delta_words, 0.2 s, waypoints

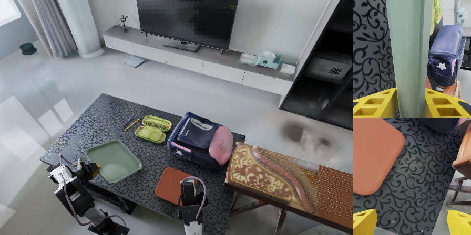R 96 998 350, 27 79 55, 92 -38 9, 67. L -450 1052 526, 62 50 61, 42 -86 28, 22. Camera 1214, 0 75 66, 100 0 0

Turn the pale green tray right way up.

R left 34 down 39 away 1 tipaway 1 ccw 9 tipright 13 close 9 L right 23 down 21 near 2 tipnear 2 cw 12 tipright 6 close 22
